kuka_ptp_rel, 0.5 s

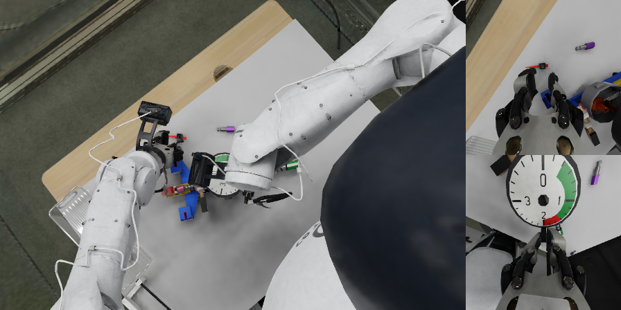R joints -20 -69 -12 -101 -18 47 73, 259 -24 147, -1 -1 -100, 65 -76 0, 10. L joints 33 -69 2 -55 25 -14 -21, 455 57 49, 24 -51 -83, -79 -60 14, 22. Camera 189 84 1082, 14 -12 -98, -63 -78 0

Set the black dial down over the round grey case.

R: PTP_REL {A1 -0.63, A2 0.23, A3 -0.21, A4 -0.04, A5 -0.23, A6 -0.02, A7 -1.27}
R: GRIP(0.0)
L: GRIP(21.6)
